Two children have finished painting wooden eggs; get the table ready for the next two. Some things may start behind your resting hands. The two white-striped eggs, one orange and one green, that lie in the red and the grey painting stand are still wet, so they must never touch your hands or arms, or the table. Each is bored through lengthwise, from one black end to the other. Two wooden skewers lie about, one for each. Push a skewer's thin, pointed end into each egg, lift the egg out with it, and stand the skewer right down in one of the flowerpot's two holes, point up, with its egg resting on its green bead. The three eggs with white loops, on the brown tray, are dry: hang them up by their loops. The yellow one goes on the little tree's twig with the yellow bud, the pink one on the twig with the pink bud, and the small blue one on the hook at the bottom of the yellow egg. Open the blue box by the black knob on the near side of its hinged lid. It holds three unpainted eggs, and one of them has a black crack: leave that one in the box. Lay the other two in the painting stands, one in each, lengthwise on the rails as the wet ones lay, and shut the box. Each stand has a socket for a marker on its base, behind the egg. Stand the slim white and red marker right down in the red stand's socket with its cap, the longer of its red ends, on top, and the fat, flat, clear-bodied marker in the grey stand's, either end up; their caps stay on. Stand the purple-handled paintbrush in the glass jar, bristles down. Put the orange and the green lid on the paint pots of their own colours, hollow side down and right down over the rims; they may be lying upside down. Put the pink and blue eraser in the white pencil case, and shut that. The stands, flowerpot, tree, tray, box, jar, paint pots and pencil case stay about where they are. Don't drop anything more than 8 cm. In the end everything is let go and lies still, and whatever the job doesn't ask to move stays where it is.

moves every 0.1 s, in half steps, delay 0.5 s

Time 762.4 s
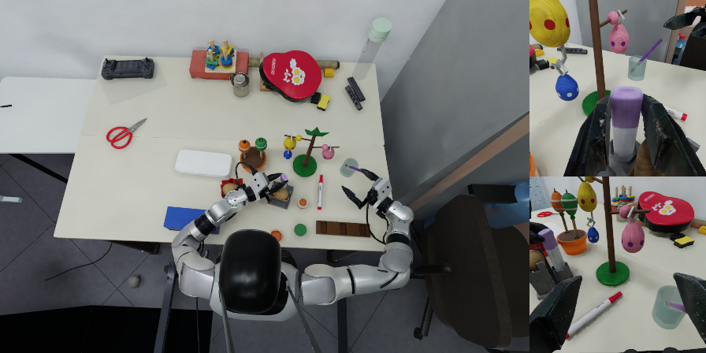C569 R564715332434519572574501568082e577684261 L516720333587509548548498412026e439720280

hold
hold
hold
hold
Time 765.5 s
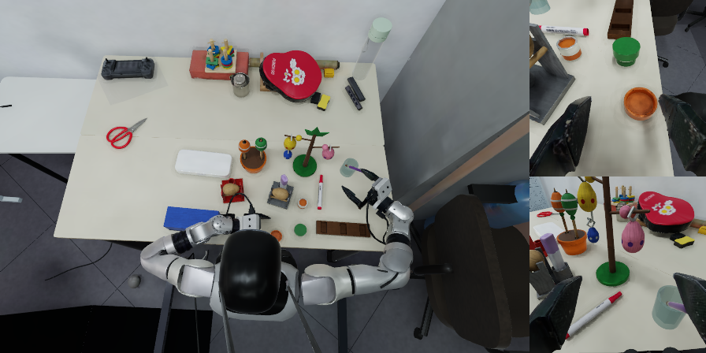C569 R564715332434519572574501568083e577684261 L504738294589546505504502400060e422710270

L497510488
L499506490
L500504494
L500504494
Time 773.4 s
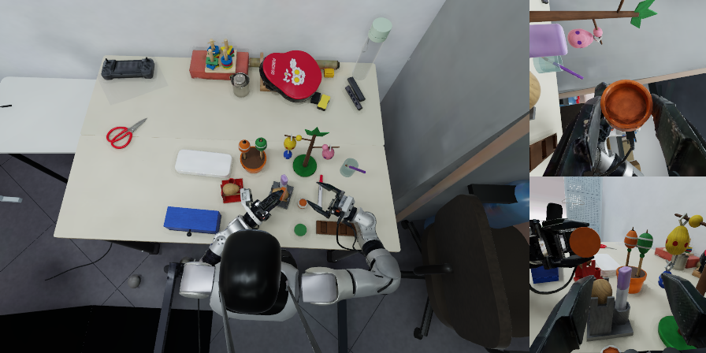C569 R531713319412487546547487587061e576697258 L512708318576477560482403485041e450732253

R473494484508490505500 L504500496
R477494486508490505500 L504500498e517502491
R477496486506490506500 Le519502491
R477496486506492506500
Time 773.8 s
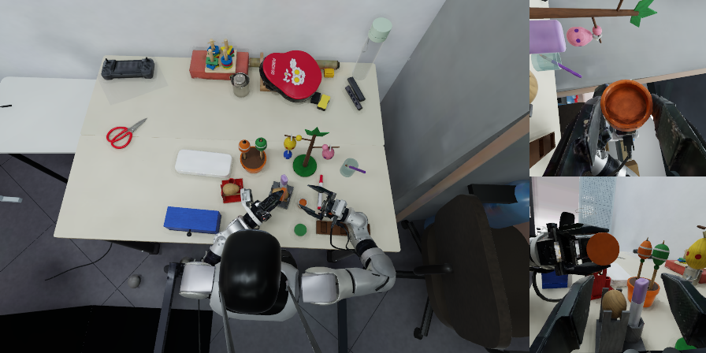C569 R524712315410480538541482589061e574700259 L513707317577476560481403486041e452732251

R477496486506492504500 L496504502
R483496489504494504500
R487496491502494504500
R491496493
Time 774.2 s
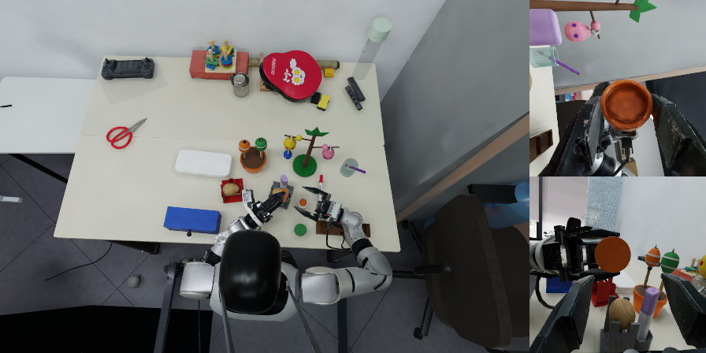C569 R521711314409477534538480590061e573702260 L514707316577476558480403486041e453732251

R491496493
R494496494
R494496494
R494496494
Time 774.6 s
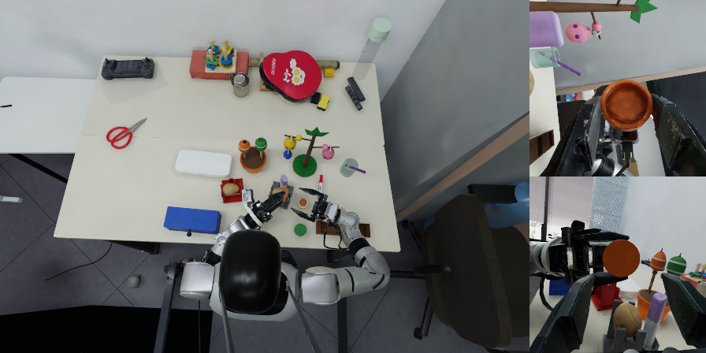C569 R519712313408475531537478590061e573704260 L514707317577476559481403486041e454732251

R496496496
R498498498
hold
hold
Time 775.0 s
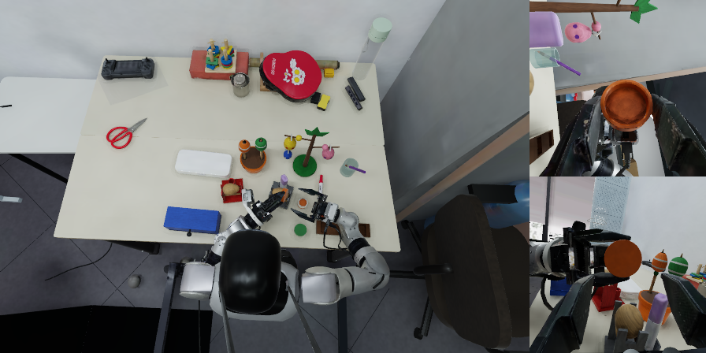C569 R518712312408475530536478591061e573704260 L514707317577476559481403486041e454732251

hold
R488496505
R476492508
R476494506
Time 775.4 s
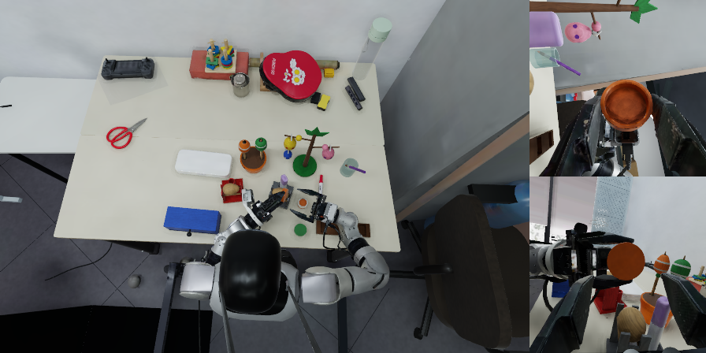C569 R518711312408474529535478591061e573704260 L514707317577476559481403486041e454732250

R478498504
R480498505
R480498507500500500500
R484498505
R486498505
R486498503
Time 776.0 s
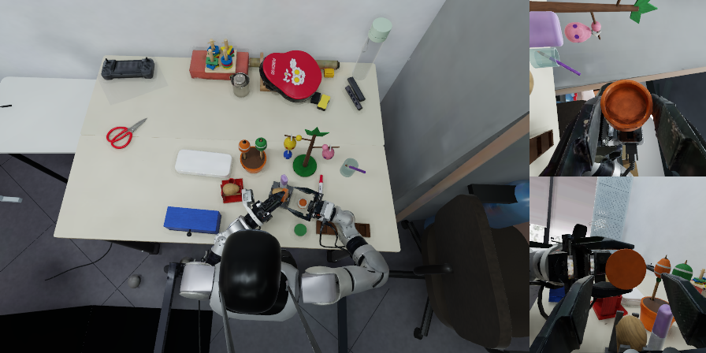C569 R515710313408473529535478591061e572704262 L514707317577476559481403486041e454732250

R484498503
R486500503
R488500503
R494500502500500500460
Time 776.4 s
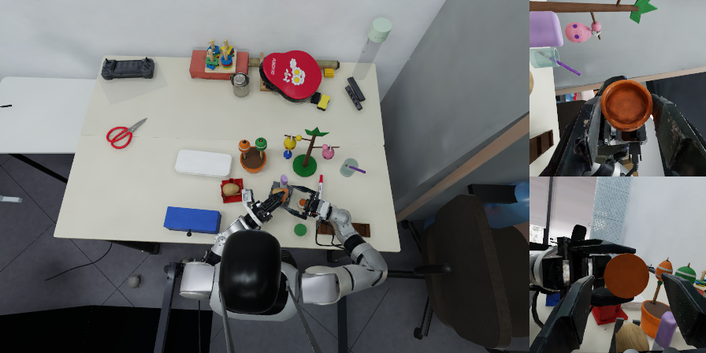C569 R512709314408473529536477591061e572705262 L514707317577476559481403486041e454732250

R496500500500498500460
R498502500500500500460
R498502500500500500460
R498502500500500500460
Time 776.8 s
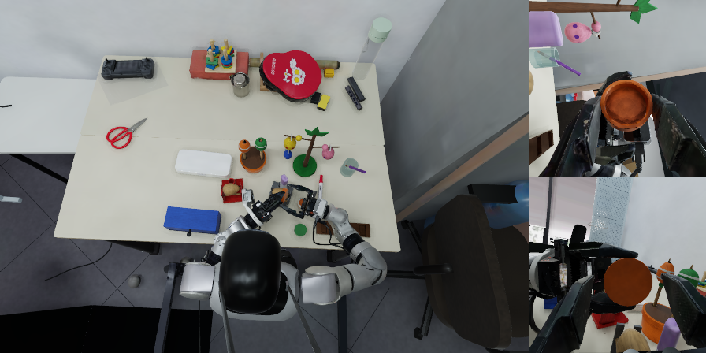C569 R510708315408473529536477591061e571705263 L514707317577476559481403486041e454732250

R500502500500500500460
hold
hold
hold
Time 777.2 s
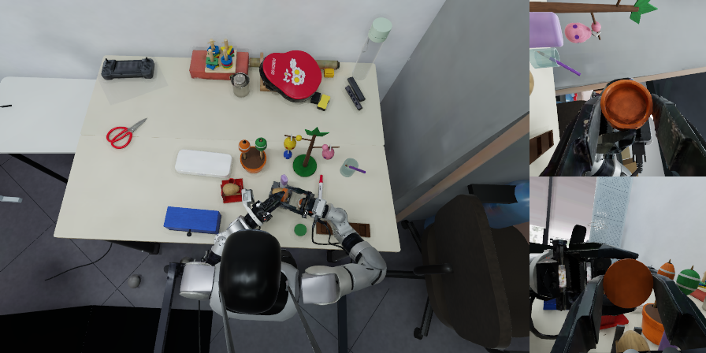C569 R509708315408473529536478591041e571705263 L514707317577476559481403486041e454732250

hold
L500500500500500500518
L500500500500500500518
L500500500500500500516
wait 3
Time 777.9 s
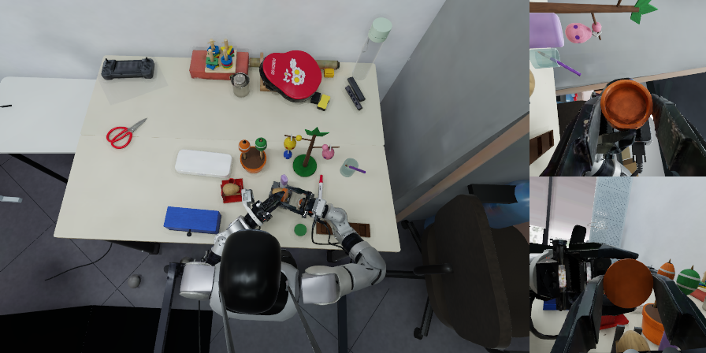C569 R509708315408472529536478591041e571705263 L513707317577477559481403486042e454732250

hold
L489504491
L477508482
L470510474
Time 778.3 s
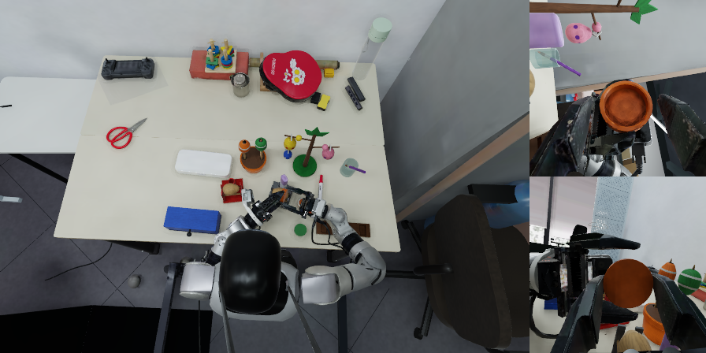C569 R509708314408473529535478591041e571705263 L513707317577476559481403486058e454732250

L466506474
L449504482513500509500
L431504489522500520500e449486488
L436502497522498520500e455486493
R510512503495496488490 L430500503522500520500
R520524505490494475490 L424502505522502522500
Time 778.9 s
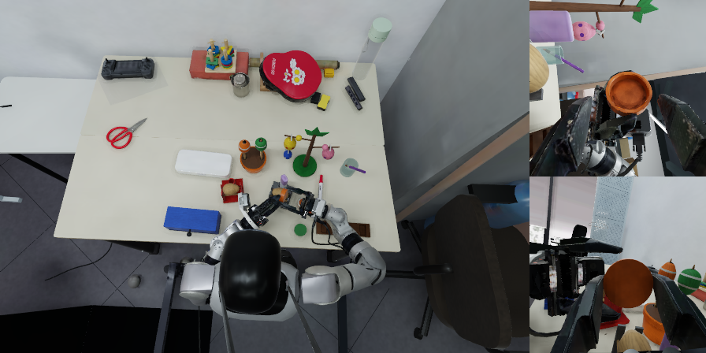C569 R509708314408473529535478591041e571705263 L509710313577477559481403487058e450731246

R521526507488494475490 L430502507520502521500
R518528505488496475490 L429500513517502519500
R519528507486496475490 L421502518516504521500e453474519
R523528506488496473490 L419504520516504523500e455472521
